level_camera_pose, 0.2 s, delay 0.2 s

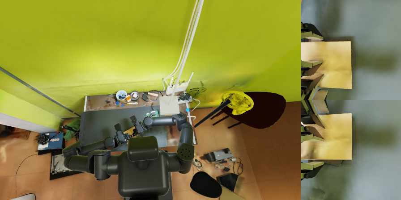R -115 1306 229, -16 98 -8, 86 18 48, 48. L -196 1309 183, 16 98 8, 86 -18 48, 49. Camera 1352, 1 92 40, 100 -1 0
R471827307484598492586518548048 L451827296516598508586482548049

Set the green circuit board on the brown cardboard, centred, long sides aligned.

R473824308484598492586518547049 L452825297516598508586482548049
